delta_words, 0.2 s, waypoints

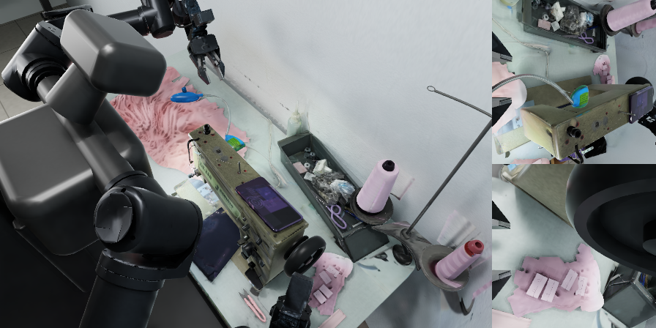R 124 941 269, 26 77 58, 92 -1 -40, 43. L -97 697 870, 35 67 -66, -88 0 -47, 37. Camera 1012, 0 79 61, 100 0 0

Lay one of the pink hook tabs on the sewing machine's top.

R right 15 up 2 away 7 tipaway 2 cw 10 tipright 1 open 1 L right 0 open 1
